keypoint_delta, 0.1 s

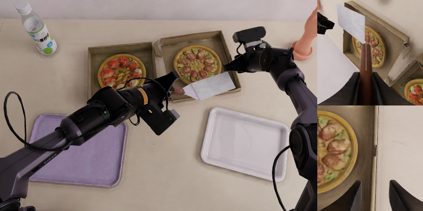R 257 766 497, -10 85 51, 97 -2 24, 31. L 14 654 338, 51 69 52, -67 69 -27, 15. Camera 874, -1 91 41, 100 1 0

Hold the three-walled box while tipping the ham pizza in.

R500473503494490516503490516 L525516475532478500510497489
